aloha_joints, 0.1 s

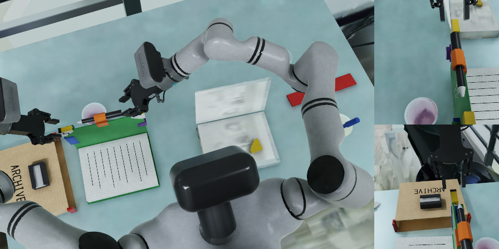R joints 71 87 -114 -77 -84 -66 149, 370 96 258, 6 71 -70, 100 -9 0, 35. L joints -54 -70 69 27 110 115 -72, 381 291 231, 1 -58 -82, -99 9 -8, 35. Camera -68 83 1194, 34 -12 -93, -32 -95 0
[-0.939, -1.216, 1.199, 0.471, 1.922, 2.015, -1.249, 0.55, 1.238, 1.518, -1.989, -1.339, -1.460, -1.149, 2.602, 0.54]

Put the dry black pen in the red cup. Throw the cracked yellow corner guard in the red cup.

[-0.944, -1.212, 1.200, 0.463, 1.922, 2.016, -1.245, 0.54, 1.239, 1.519, -1.989, -1.339, -1.461, -1.149, 2.602, 0.53]
